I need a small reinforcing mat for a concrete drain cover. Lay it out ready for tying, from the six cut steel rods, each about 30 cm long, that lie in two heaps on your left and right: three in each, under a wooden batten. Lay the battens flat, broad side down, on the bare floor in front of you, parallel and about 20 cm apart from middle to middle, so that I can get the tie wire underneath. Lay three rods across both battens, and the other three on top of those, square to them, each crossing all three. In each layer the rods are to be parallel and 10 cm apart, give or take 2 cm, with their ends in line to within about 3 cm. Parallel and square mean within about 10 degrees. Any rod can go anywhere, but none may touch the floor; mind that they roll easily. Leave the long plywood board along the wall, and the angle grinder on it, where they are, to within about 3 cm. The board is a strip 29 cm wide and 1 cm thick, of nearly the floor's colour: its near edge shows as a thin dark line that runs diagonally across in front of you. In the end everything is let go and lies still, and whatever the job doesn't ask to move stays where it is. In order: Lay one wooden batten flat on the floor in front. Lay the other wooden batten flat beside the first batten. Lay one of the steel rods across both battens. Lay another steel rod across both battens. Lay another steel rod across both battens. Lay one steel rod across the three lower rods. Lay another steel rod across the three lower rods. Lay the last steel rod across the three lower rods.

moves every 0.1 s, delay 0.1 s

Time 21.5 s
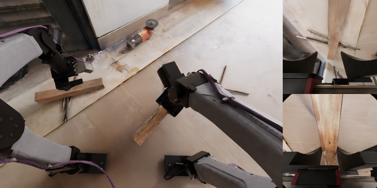C564 R528628295513596525570509429050 L409619324490599513538516409087

R504514501500507497490 L497507499
R504507501500505497490 L497505499
R503506502500504498490 L497505499
R504506502500504498490 L497505499
R504506502500503498490 L497505499
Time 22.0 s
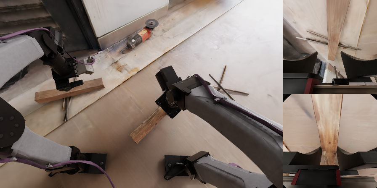C564 R528631295515596525567509426050 L409620324490599513537515408087

R503505501500503498490 L498503499
R503503501 L499502500
R502501501
hold
hold
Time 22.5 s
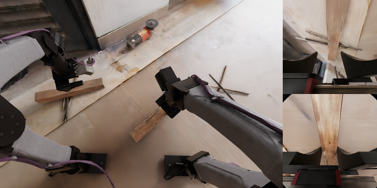C564 R529632295517595524565508425050 L409621324489599512536515408087

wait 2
R501507499498500500490 L499509499498501499500
R501514498497500500490 L499518498495501498500
R501519496495499499490 L500526496492501498500
R502521494495499499490 L501528495491501498500
R501517496495499500490 L501524496492501498500
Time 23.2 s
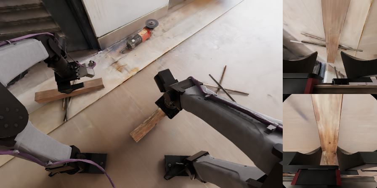C564 R529637295518596521565504424050 L408628322491599504536507407087

R501513496496499501490 L501520496493500498500
R501510497497499501490 L501514497495500499500
R501509497497499501490 L501510498497500499500
R501506496496499501490 L501505500
R501504497497499501490 L501502500
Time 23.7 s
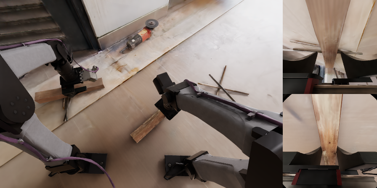C564 R529642294519596519565502424049 L408634321492600497536500407087

R501502498
R501502498
R501502498
R501502498
R501502498
R501502498
R501501498
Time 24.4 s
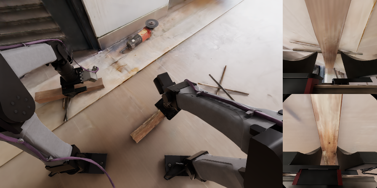C564 R529642294518597518565502424048 L408634321492600496536499407087

R501501498
R500501498
R500501498
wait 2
R500501499500499500523 L501500500500500500460
R500501499500499500523 L501500500500500500460
R500500498499500500520 L501500500500500500460
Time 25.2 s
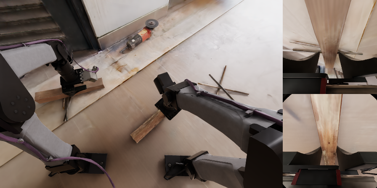C564 R530643294518597517567500426069 L408635321492600496536499407049

L501500501500500500460
R499498501 L500500501500500500460
R499498502 L500500501500500500460
R499498502
R498493504504502502500 L500495501502500500490
R498487506506501503500 L499490502503500501490
